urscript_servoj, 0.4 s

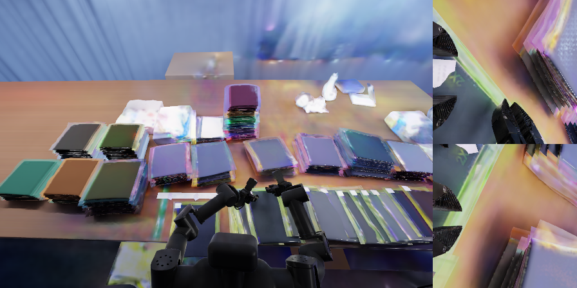R joints -30 -32 15 -97 -10 73 35, 581 -280 84, 53 29 -80, 48 -88 0, 20. L joints -53 3 -60 -76 64 55 30, 539 -164 81, 52 -43 -74, -65 -76 0, 54. Camera -78 28 1266, 67 4 -74, 3 -100 -3
servoj([-0.5300, -0.5642, 0.2625, -1.6998, -0.1720, 1.2665, 0.6029]) # right
rq_move(207) # right
servoj([-0.9298, 0.0560, -1.0407, -1.3278, 1.1116, 0.9644, 0.5175]) # left
rq_move(124) # left

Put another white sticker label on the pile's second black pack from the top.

servoj([-0.9368, 0.0643, -1.0233, -1.3509, 1.1318, 0.9942, 0.5342]) # left
rq_move(120) # left
